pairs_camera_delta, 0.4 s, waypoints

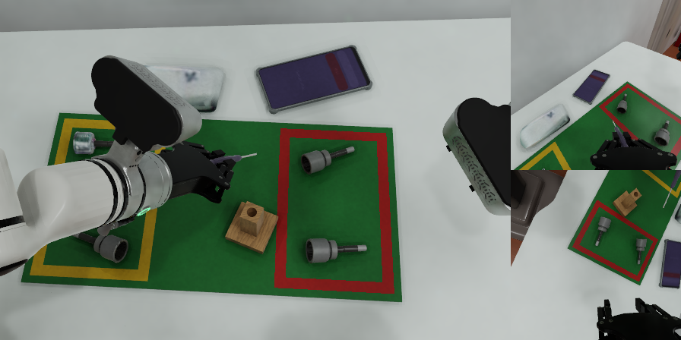R 247 -8 659, -6 24 97, -44 -88 19, 46. L -41 -8 670, 45 -13 88, 73 62 -28, 10. Camera 763, 0 -42 -91

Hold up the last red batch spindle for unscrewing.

R: position x=-3 y=+3 z=-1 rotation rx=-0.5 ry=-0.4 rz=+0.3 grip=+1 | L: position x=+145 y=-16 z=+67 rotation rx=+0.1 ry=+0.5 rz=+0.2 grip=-10
